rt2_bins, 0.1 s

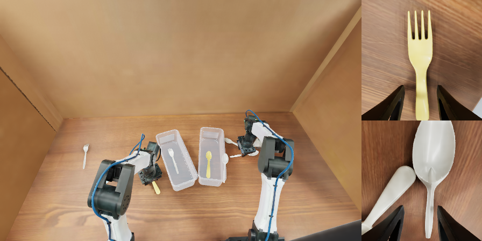R 441 -334 22, 3 0 -100, -99 -10 -3, 42. L 299 170 19, 1 -1 -100, 45 -90 1, 42. Camera -66 52 891, 66 -4 -75, -5 -100 1

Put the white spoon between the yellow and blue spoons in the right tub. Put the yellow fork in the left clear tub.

0 127 128 127 128 129 128 142 128 128 128 128 128 128 142
